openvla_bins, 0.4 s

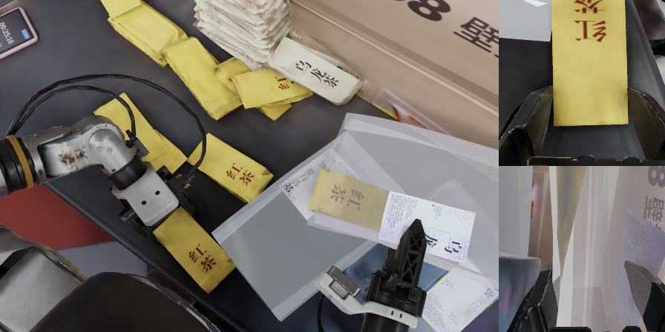R 191 80 565, 33 -90 27, -5 -31 -95, 50. L -109 87 686, 47 71 53, -74 64 -20, 56. Camera 697, 0 -28 -96

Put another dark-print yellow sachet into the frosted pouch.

128 128 128 128 128 128 27 116 121 84 105 146 126 49
